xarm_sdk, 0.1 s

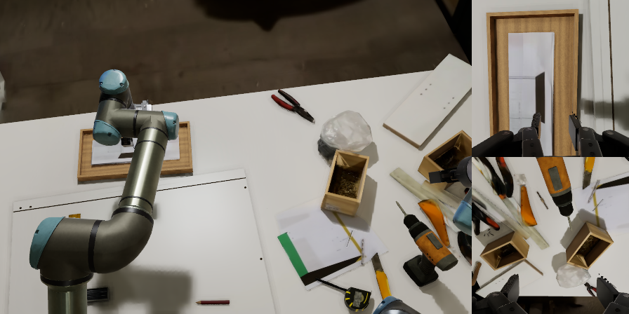R 376 -470 417, 49 -2 -87, 2 100 -1, 88. L 815 340 165, 12 -1 -99, -99 7 -12, 35. Camera -317 191 1654, 56 -9 -82, -17 -99 0
right.set_servo_cartesian([376.3, -469.7, 416.9, -179.5, 29.1, 179.2])
right.set_gripper_position(850)
left.set_servo_cartesian([814.9, 339.6, 165.1, -173.3, 0.1, -93.9])
left.set_gripper_position(343)

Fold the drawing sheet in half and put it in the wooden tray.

finish()
